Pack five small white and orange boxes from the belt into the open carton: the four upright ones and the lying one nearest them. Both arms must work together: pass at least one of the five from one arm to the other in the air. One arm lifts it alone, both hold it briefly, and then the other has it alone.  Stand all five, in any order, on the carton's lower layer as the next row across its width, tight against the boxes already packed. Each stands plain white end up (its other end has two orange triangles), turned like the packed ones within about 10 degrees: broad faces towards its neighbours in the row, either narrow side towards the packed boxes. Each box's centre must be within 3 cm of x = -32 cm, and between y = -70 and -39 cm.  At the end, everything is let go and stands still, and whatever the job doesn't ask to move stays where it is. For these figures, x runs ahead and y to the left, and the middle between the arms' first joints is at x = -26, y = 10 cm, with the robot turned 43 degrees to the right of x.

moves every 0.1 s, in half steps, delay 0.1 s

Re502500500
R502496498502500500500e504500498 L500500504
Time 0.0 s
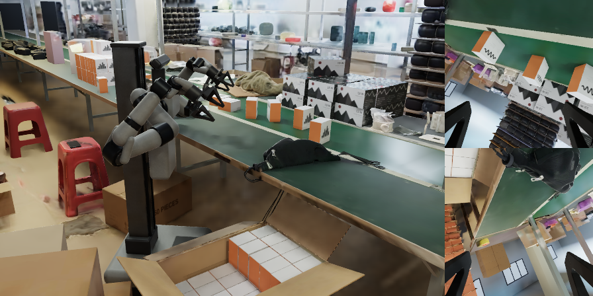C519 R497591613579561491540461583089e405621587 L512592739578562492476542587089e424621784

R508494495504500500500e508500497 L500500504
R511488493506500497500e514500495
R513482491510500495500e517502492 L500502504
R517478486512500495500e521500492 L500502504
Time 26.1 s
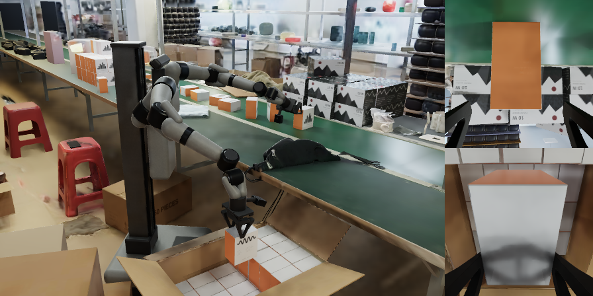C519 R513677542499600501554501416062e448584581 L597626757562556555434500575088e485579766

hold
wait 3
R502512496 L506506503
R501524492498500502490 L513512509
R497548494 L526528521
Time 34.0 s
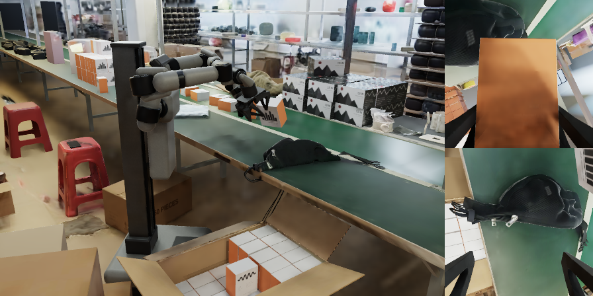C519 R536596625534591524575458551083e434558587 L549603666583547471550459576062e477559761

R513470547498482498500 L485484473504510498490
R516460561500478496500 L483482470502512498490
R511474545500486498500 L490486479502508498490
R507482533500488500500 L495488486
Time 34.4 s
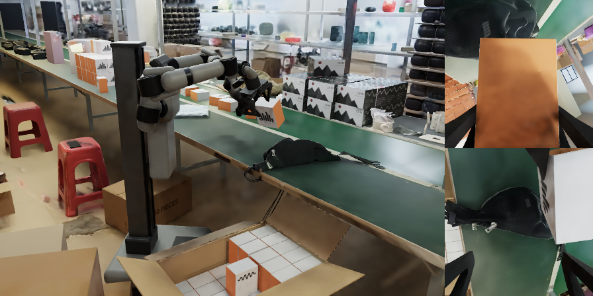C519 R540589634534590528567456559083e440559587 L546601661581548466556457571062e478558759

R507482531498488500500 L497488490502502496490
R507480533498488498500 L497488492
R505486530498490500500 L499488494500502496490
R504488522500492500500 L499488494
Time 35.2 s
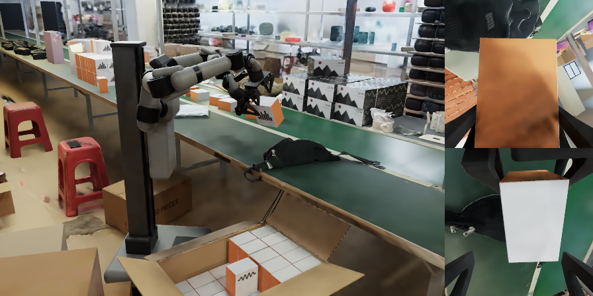C519 R543583643534589531560454566083e448560589 L544599659581547465556455570062e478556758

R501494514498496500500 L502496498
R499494514498494500500 L500496498
R499494510 L502496498
R498496504 L502496500
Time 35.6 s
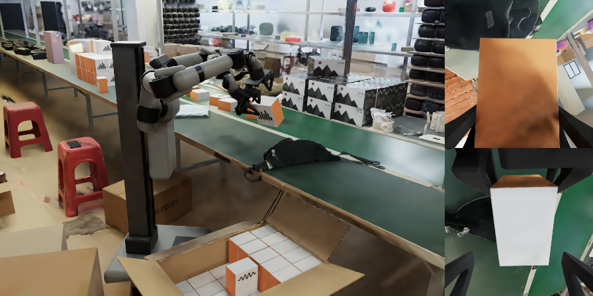C519 R544582646533589532557454568083e450560590 L545599659581546464556455570062e478556757

hold
hold
hold
hold
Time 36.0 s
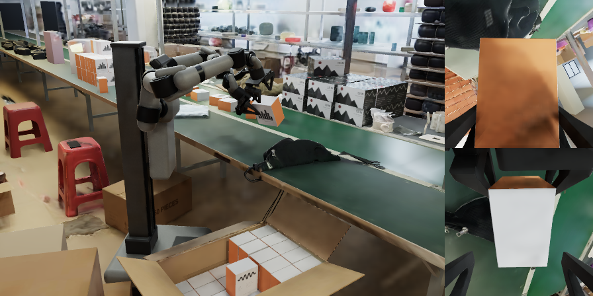C519 R544582646533589532557454568083e450560590 L545599658581546464556455570062e478556757

hold
hold
hold
R504506502
R508510503
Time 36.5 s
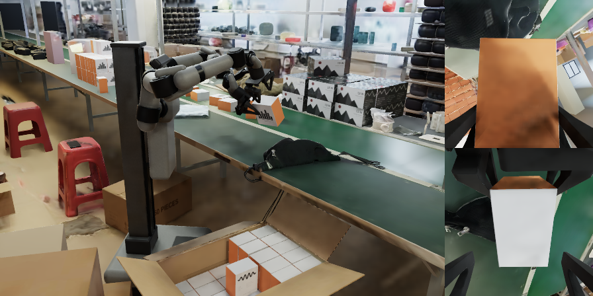C519 R544581646533589532557454568083e451560590 L545599658581546464556455570062e478556757

R517520506500498498500
R523528510
R521532512
R519534512
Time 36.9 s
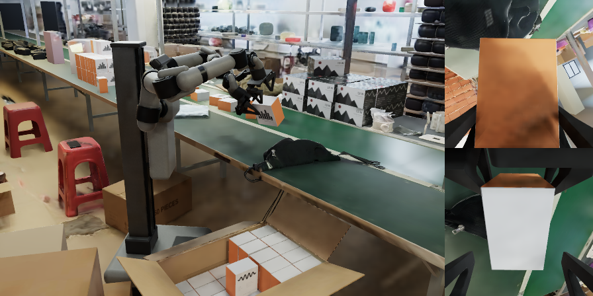C519 R546583647534589531555455570083e453561591 L545599658581546464556455570062e478556757

R513530509
R509526505
R506516501500502500460
R504512502500502500460
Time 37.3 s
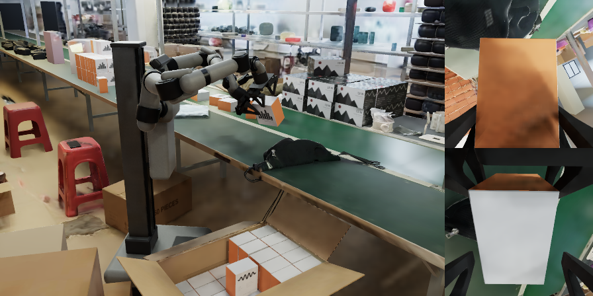C519 R548587649534589531555455570076e455562591 L545599658581546464556455570062e478556757

R502508502502500500460
R502506502502500500460 L496502498
R502506502502500500460
R502506502502500500460
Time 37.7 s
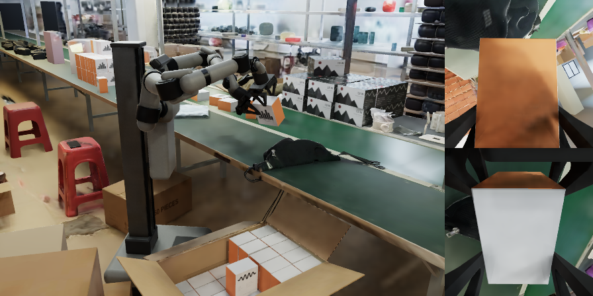C519 R549587648535589530555455570062e455562591 L545599659581546465556455570062e478556757

R502506502
hold
L498500498502502500514
L498500498500502500514
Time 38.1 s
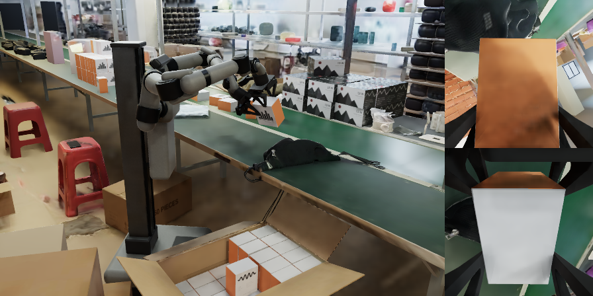C519 R549588649534589531555455570062e455562591 L545599659581546465556455570062e478556757

L498500498500502502513
hold
L504500502
L504500504
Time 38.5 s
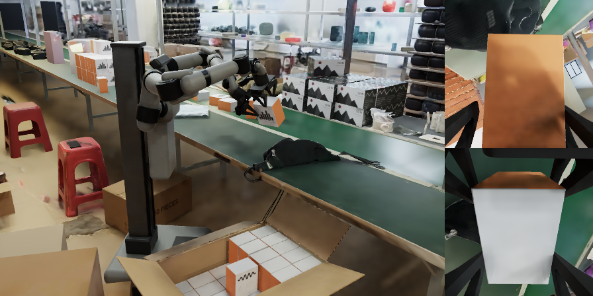C519 R549588649535588531555454570062e455563591 L544599658581547464557456569074e478556757

L502502502
R507498491 L491502511502500500516
R516496482500502502490 L482504520502500500516
R520496460500510504490 L476508543500492500509
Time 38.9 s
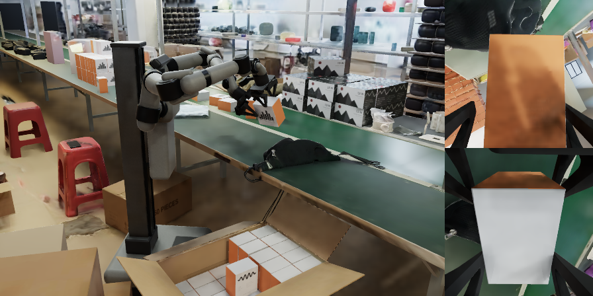C519 R550588648534589531555454569062e455563591 L543599659580547463557456569084e477556758

R520492442500518504490 L481510566496484498500
R515490450500514504490 L486512560496484498500
R489496449503518506490 L506510560496480498500e460488520
R466500445503524506490 L520510562494474497500e465488514
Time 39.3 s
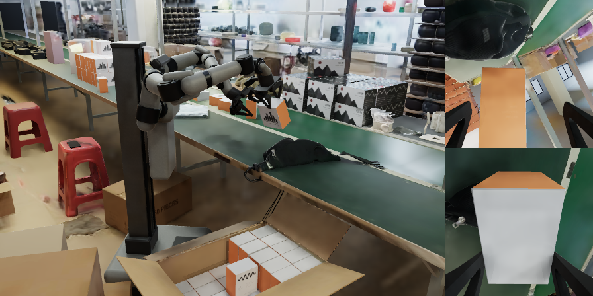C519 R553588639534590528563456564062e455563591 L539601668583546468552457574088e470555765

R460504442501526506490 L522508562494474497500
R460502446501526506490 L522506560494472497500
R458496446502526504490 L521514564492470499500
R463494450502524504490 L516516557494474499500
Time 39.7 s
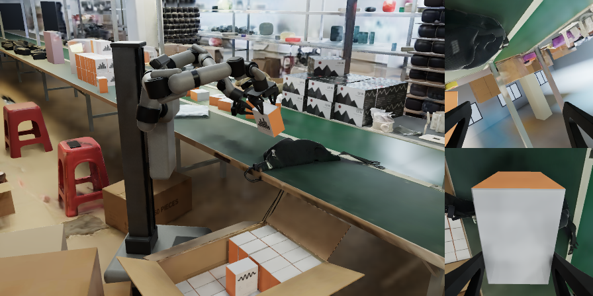C519 R545591628532592523576461551062e445560588 L544602680589542482536459584088e465554767

R461494448502524504490 L516518559494474501500e481496506
R456500446501526506490 L516520561492472501500e482494504
R461500448500524504490 L518508558494472497500
R462500448502526504490 L520504556493472495500
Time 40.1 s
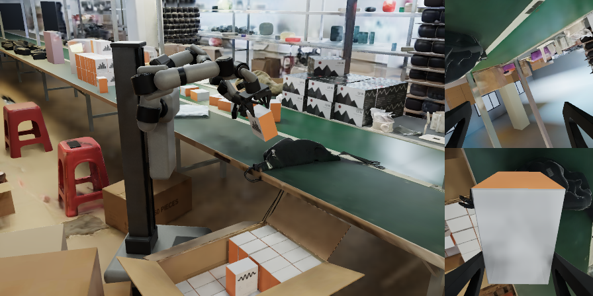C519 R537592617532593518586464536062e433557587 L547606691591542496521463590088e462554769

R458506446503528506490 L518512558492470497500
R465504451501524506490 L516518557494472501500
R465508451501524506490 L514520559494472503500e496498498
R461518452503526506490 L516516561492470499500e496498498
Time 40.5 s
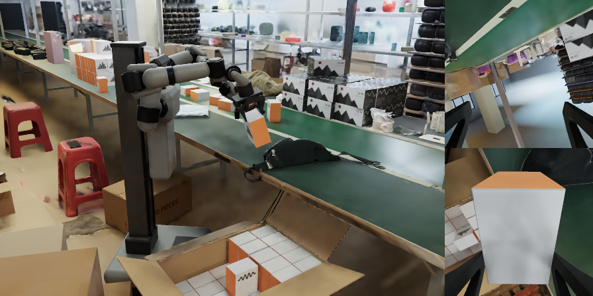C519 R530594607530594513592467520062e425556588 L551607701591540510504468595088e461555770

R465518455503524506490 L515512553496474496500
R469522455501524506490 L515510549494474499500
R469530455501526506490 L516514557492470499500
R474526458500524504490 L511518551494474501500
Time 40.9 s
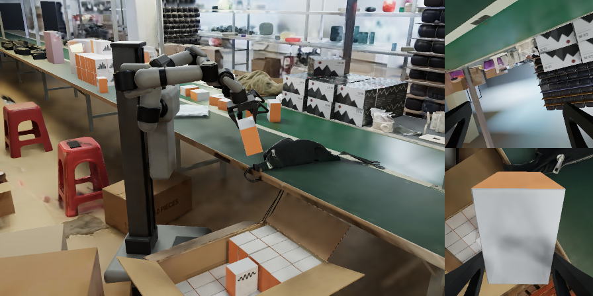C519 R522600598526596510596473503062e418555588 L554608712589539525485472595088e461556770

R478534458503524506490 L511516549494474501500
R478544458501526506490 L513518553492470499500
R480542462500524504490 L513518551494472499500
R480552464501522506490 L511518547494474501500
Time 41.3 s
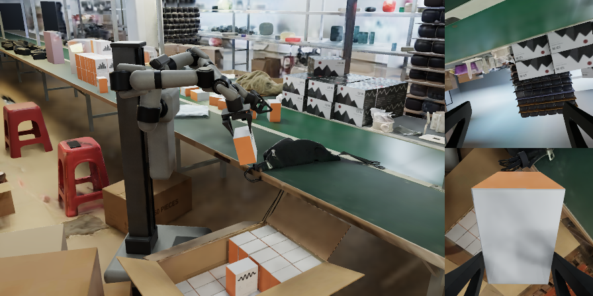C519 R518606590524597506596477486062e415556589 L557610722583539539467477592088e463557770

R484554463501524506490 L511518547494474501500
R484556465501524508490 L511520549494474501500e511500493
R487560467501524508490 L511516545492474499500e511498491
R489562467501524506490 L511512545494474499500
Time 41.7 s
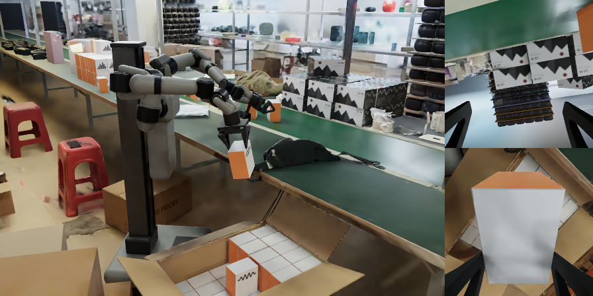C519 R514617583520598503593482469062e415557589 L560614732575541551452482586088e465559770

R489564467501524506490 L511512547494474499500
R489564467503524506490 L511516549494472501500
R491564467503524506490 L511518547494472501500
R489566471503524508490 L511516545494474499500
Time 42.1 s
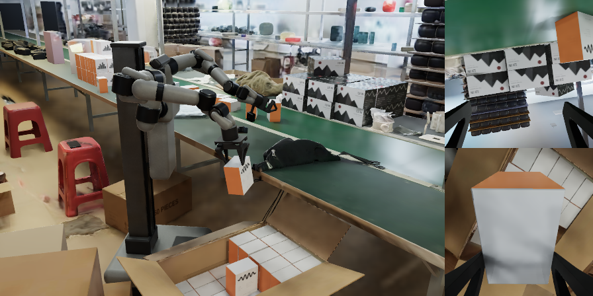C519 R512630576516599501587486453062e418559587 L563615742566543562437486576088e467560769

R489568471501524508490 L509518547492474499500e515500486
R491566471501524508490 L511520549492472501500e516498484
R491566471503524508490 L513512545496474498500
R491568471503524508490 L512514543494476499500
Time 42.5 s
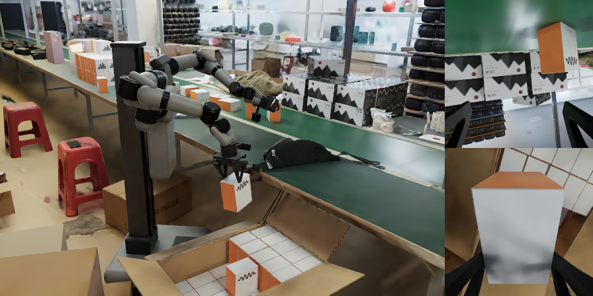C519 R509643570510599499578491439062e423562585 L566618752554545571424491564088e470561767

R489568469503524508490 L509518547492474501500
R487570471503522508490 L509520551494472501500
R492544483500514504490 L505514530496482500500e514496480
R492544485500512504490 L505516526494484501500e514492478
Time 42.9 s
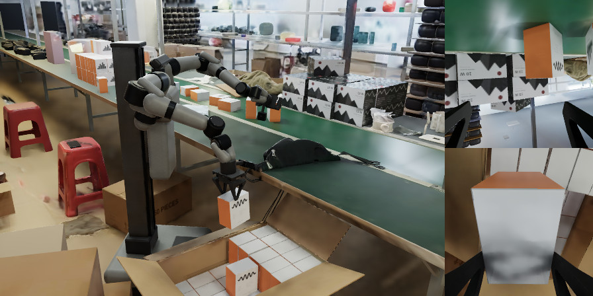C519 R507656564505600500568496427062e430566583 L568620761542548577414494550088e474563766

R494554479500516504490 L511510533496482498500
R493566471500518504490 L517508547494476497500
R495546486500512504490 L507512529494484499500
R499544488500508502490 L506522536494482501500
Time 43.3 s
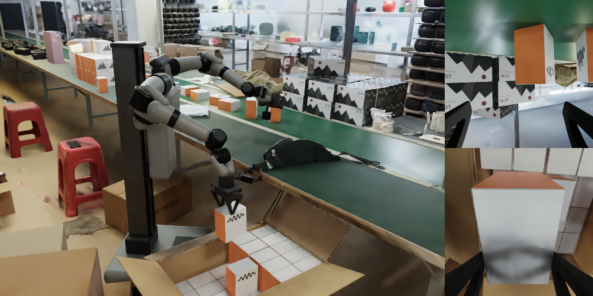C519 R504667560501600500560499420062e434571582 L571621769533550580408497539088e477563763

R502550484500510502490 L511522551494474501500e526510477
R502550480500510502490 L509518553494472501500e526508475
R495540494 L512516537496482500500
R504520498 L513514527496486498500
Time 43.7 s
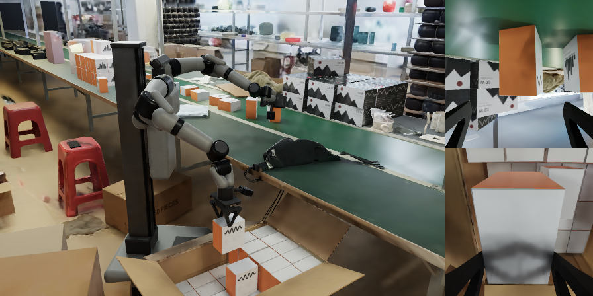C519 R503677557498600500555501416062e438575581 L573624779519553583403499523088e480565760

R508510497 L509516529496486500500
R508506495 L504520524496488502500
R508504497500502498490 L504516518496490502500e514502480
R508502497 L503514510496494502500e512498479
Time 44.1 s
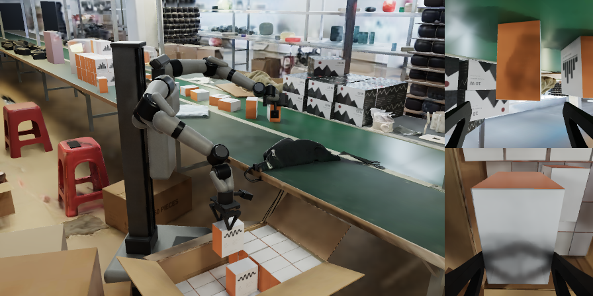C519 R503679557498600500555501416062e439577581 L575625785512555583401501514088e483568759

R506500497 L505506506498498500500
R506500497 L505500506498496500500
R506498497 L503504512
R506498497 L503506510498494500500
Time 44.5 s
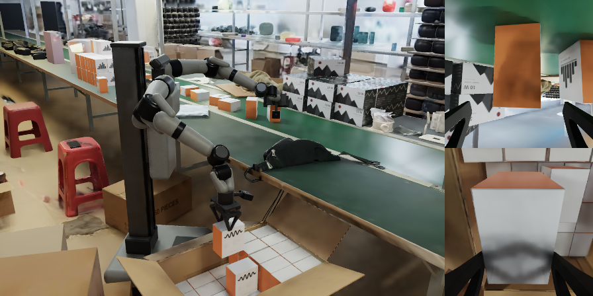C519 R503680556499600500554501416062e440577581 L575626788509556582401501510088e485568756

R504498500 L503512508e510502483
L500512502e508500483
L500506496
L501498494
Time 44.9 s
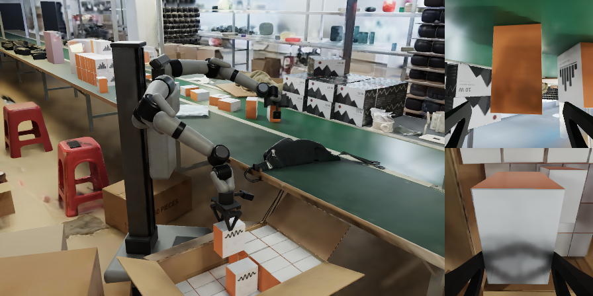C519 R504679556499600500554501416062e440577581 L576627790507557582400501508088e486568754

L502498496
hold
L500502496
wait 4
R502514500 L501508508500498502500
R502528502498500502490 L500514518500496500500
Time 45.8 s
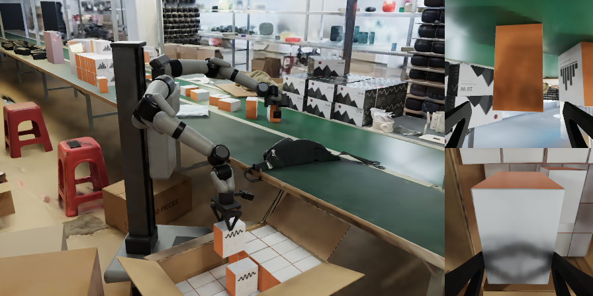C519 R504680556499600500554500416062e440578581 L576627789507557582400501508088e487568754

R501554506 L499524534500490500500
R503572510 L499536546500488500500
R499556506 L497528534500490500500
R499556508 L499528530500492502500
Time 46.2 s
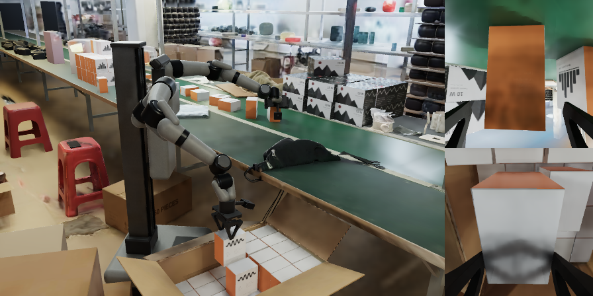C519 R504690556498600499554500416062e444584581 L576631795502557582400501502088e489572753

R500566504 L503528534500490500500
R504554504 L501526532502492500500e516524482
R499560508 L498524524500494502500e512518483
R502568502 L501520514
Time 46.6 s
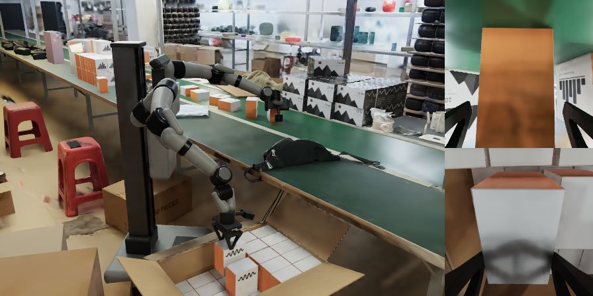C519 R505700556499600500553500415062e448591581 L576635802498557582400501497088e491576751

R502552502 L499514512
R509530493 L497510508500498500460
R523514472 L498504504500498500460
R532502459 L498502504500498500460
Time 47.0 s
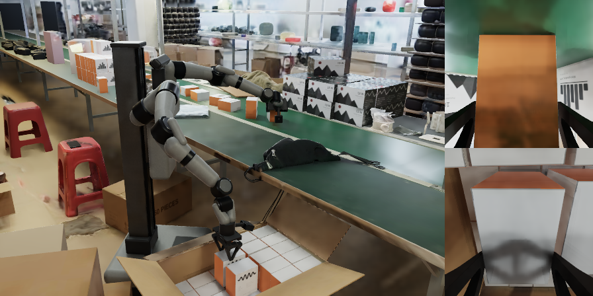C519 R506710554498600499553500415062e451599582 L576637803497557582400501496068e492578750

R526502463 L498502504500498500460
R525504465 L498504504500498500460
R527506467 L496504504500498500460
R522506476 L496494500
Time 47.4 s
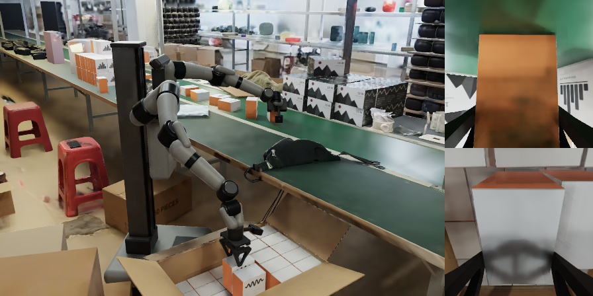C519 R513708543500600498553498415062e457603584 L576637803497557582400501495062e492578750

R516506484 L496484498
R506510503 L496458482502504500490
R496514519 L493436469502508500490
R491512515 L496438482504504498490e480454498
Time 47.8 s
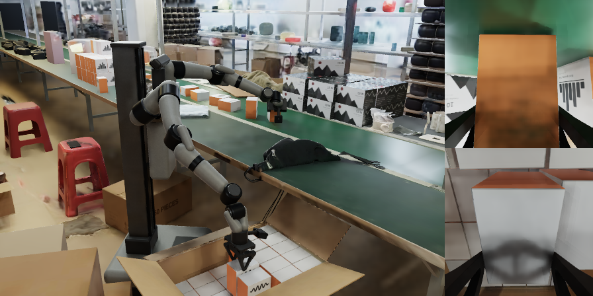C519 R516709540500600498553499415062e461606587 L576636799499558582400499499062e491575751

R493512513 L490442481506508495490e476452500
R490512505 L486452459506516497490
R488514505 L494452444506520497490
R490510505498500502514 L495452446508522495490
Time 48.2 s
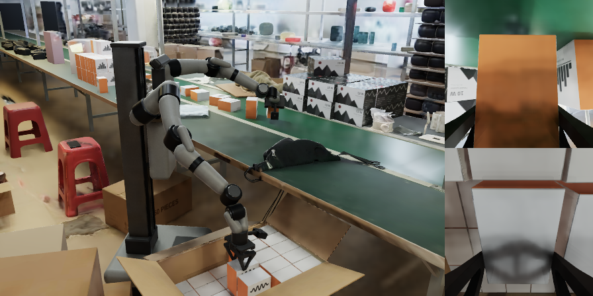C519 R516711542500600500554500416062e461607587 L573628791505556583400496508062e486566752

R494506503498498502507 L490456441508524495490
R496502502500498502506 L488466459508520497490
R496502500 L492464459508520495490
R496502502 L491464449508524495490
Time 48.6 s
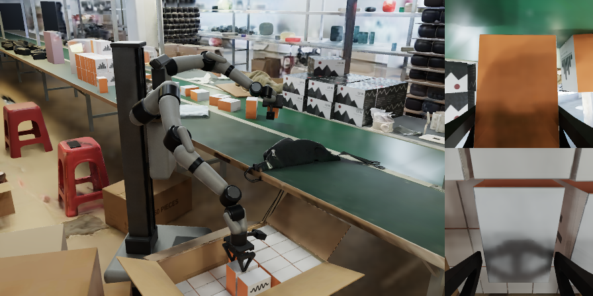C519 R515712543500600499553499416068e460607587 L571624778519553583403495525062e481559752

R496504504 L494470456506520497490
R496490502 L494470456506522495490
R498476500 L489470449510526497490
R496480498 L492476459506520497490e479474492
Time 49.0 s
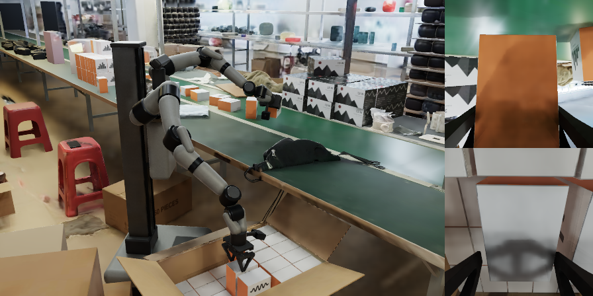C519 R514712543499600499554500416068e460607586 L569621767532550581409493541062e476554752

R502458500500498498516 L498472462506518495490
R501438510500494498516 L496472456508522497490
R504434504498494498509 L493480452506522497490
R507432505497490494500 L496476460506520497490
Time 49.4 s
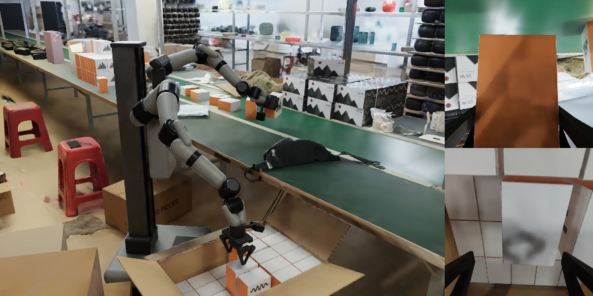C519 R514704546499600500557501418083e456600584 L567619758543547577416490553062e473550751

R502436524499482494500 L494476462506520497490
R503434530499478492500 L494476456506524499490
R507450513497486494500 L497480472504516498490e485496512
R507450511497486494500 L498480476504514498490e485498514
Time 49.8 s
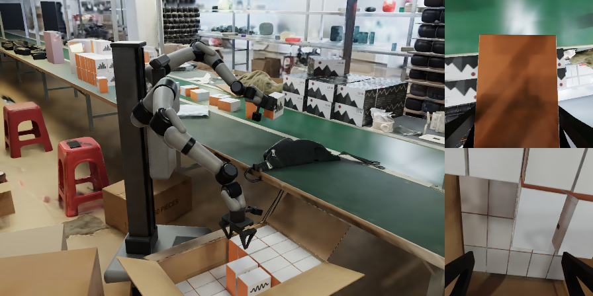C519 R515692550502600500566498425083e450589581 L565617749555545571425487565062e470547751

R503446528497480494500 L493482473504516500490
R505434534499476492500 L490484459506520499490
R509450513497486492500 L497480474506514495490
R503454512497486494500 L499478474506514497490
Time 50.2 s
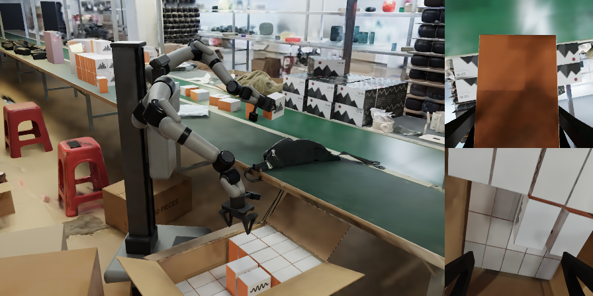C519 R516682556507600500575495434083e444581581 L564616742562544565433485573062e467546752

R499448528497478494500 L495484466506520499490
R504436538499476494500 L491480453506524499490e481494512
R511426531497476492500 L493476454506524497490e483496514
R503432530497476492500 L492480463504520498490
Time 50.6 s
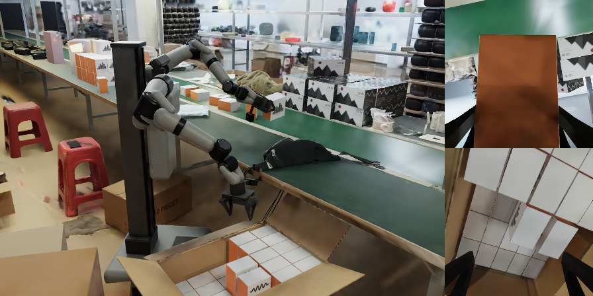C519 R518671562512599499583489446083e439574582 L562615734570542557445481581062e465545752

R499438534499476494500 L492480461506522499490
R499436532499476494500 L494478456506524499490
R503432532499474494500 L494476458506522497490
R501436534499476494500 L494478458506522497490
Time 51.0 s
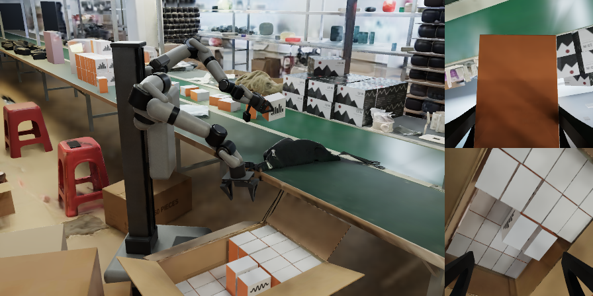C519 R519658569518598502591484462083e432568583 L560613725578541547459477588062e463544753

R501438534497476494500 L492478457506522499490e487496509
R502438538497476494500 L492480457506522499490e487498509
R504438538499476494500 L494480458504522498490
R502460522500486496500 L498484476502514498490
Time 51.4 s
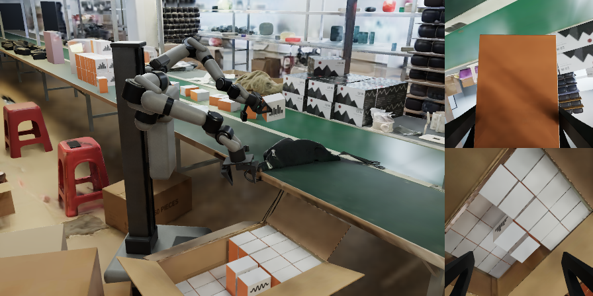C519 R520645577522597504595479478083e426563584 L558611717584541536474473593062e461543753

R502462522498486496500 L497480474504514498490
R505450534498478496500 L494478464504518498490
R510434543499474492500 L493474454504522498490
R508456523499486494500 L497478468504516496490
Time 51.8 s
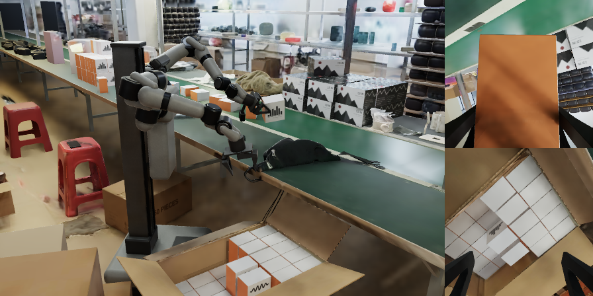C519 R521637583525597508597476491083e423561586 L556611710587542527485470594062e459542753

R505462526498486496500 L497478468504516496490
R508452539498480496500 L494480458504520498490
R513438549497476494500 L491480451506522499490
R511456529497484494500 L497478466504514498490
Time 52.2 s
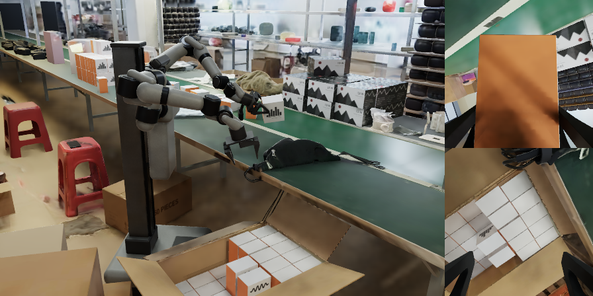C519 R523628590527596510596472503083e422560586 L555609704589542517497468595062e458541753

R507464533500484496500 L494480464504516498490
R511458545500480496500 L492480457504522498490
R518444554499476494500 L491476447504524498490
R512460541500482496500 L496478464504516496490
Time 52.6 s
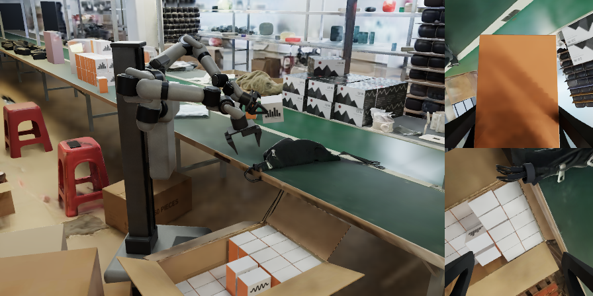C519 R525619596530595512594469515083e421558587 L553607697590542507509466593062e457540752

R510468539500484496500 L494480464504516498490
R513462549500480496500 L491482455506520497490e502498500
R520448562499476494500 L490476445506522497490e504498498
R512464543500484496500 L494484462502514498490
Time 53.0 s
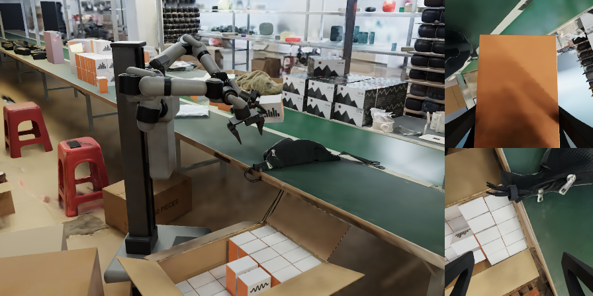C519 R528612604532594516590465526083e423558587 L552605689591542497520462590062e457539751

R510470541498484496500 L493492469502514500490
R515464551498480496500 L490488457504520500490
R523452564499476494500 L488482445506524499490
R512468543500484496500 L494484462504516498490
